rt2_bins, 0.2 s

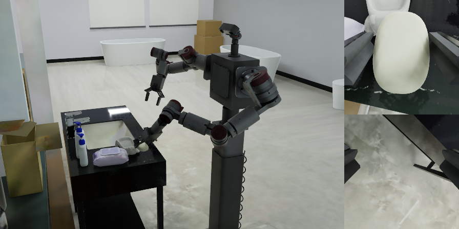R 316 -462 128, 30 1 -95, 63 -75 19, 82. L 530 72 81, 17 -71 -68, -98 -20 -3, 59. Camera 928 1682 859, -32 -88 -34, -94 34 0

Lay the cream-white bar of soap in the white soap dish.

0 128 128 128 128 128 128 1 145 88 129 118 123 135 129
